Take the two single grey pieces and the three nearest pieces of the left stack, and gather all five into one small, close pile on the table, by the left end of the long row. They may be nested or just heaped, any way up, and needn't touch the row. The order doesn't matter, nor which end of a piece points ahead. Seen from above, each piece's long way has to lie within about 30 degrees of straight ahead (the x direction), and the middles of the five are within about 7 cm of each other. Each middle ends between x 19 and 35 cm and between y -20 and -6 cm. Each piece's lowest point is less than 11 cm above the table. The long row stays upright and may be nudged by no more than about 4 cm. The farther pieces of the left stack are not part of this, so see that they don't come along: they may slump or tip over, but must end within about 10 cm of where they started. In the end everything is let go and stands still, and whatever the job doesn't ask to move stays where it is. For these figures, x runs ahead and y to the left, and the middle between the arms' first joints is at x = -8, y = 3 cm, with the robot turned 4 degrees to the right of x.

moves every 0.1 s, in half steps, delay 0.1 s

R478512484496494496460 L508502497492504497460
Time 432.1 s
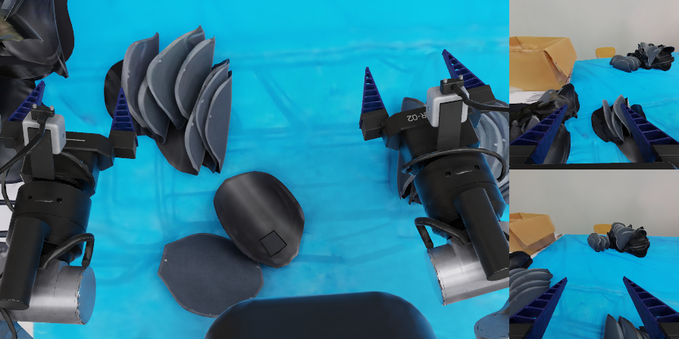C579 R553725332478524595597501523104e585720204 L446729325508527596600502491103e441723194

R456526465493486491460 L519506494487506495460
R448530458491484489473 L519500494487508493460
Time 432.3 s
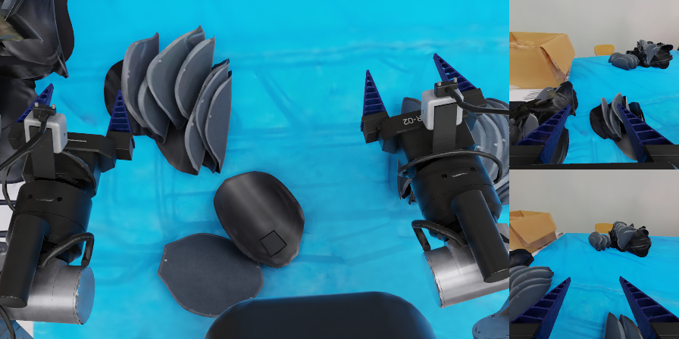C579 R550727330475526593597500525081e585720203 L448730324510531595599500490080e440723195

R448528458493484489492 L521500494487508493475e446490520
R446528458493484491500 L519500494485506494487e441488524
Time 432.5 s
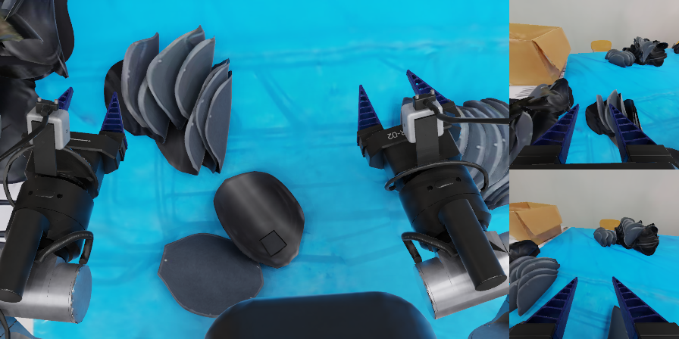C579 R545730326471529591595497531064e586719202 L450731324514535593599496487054e437723197

R448530460491484491500e517492494 L525502493486508497500
R448528460493484491500e518492498 L525500495487510495500
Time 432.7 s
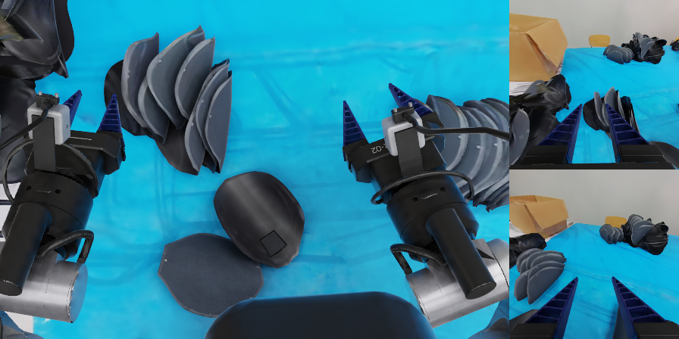C579 R539733322467533589593495536064e587719201 L452731323516540590599493485046e431722199

R444528458495482489500 L523504494485508492500
R446528458493482491500 L517500496485506494500
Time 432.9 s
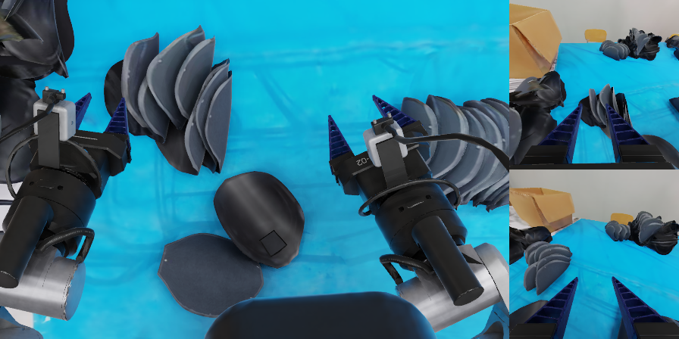C579 R534736318464536586591492542064e588718200 L454732322520545587598490482046e429721202

R448528458493482491500 L519500494485506494500
R446528458495482491500 L519500494485508494500
